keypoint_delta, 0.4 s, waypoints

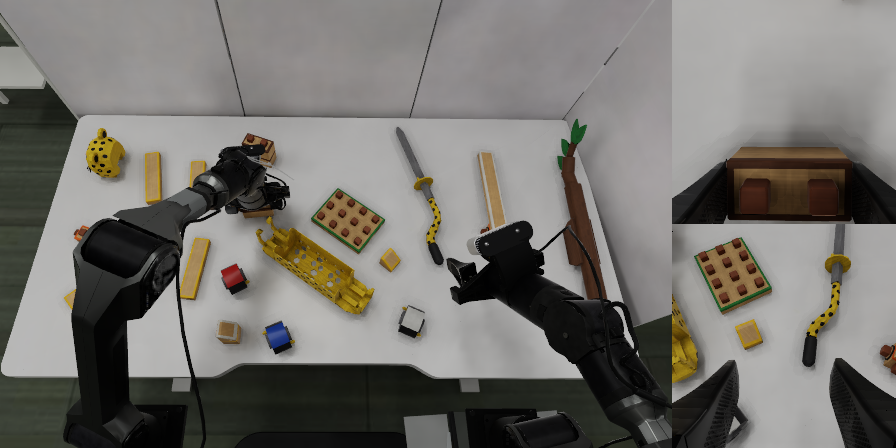R 218 640 249, -30 71 64, 91 1 42, 51. L -155 824 441, -4 97 25, 99 1 14, 63. Camera 856, 1 90 43, 100 -2 0

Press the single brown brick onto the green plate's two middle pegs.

R500500500504500502496500498 L502476499461501495541501507
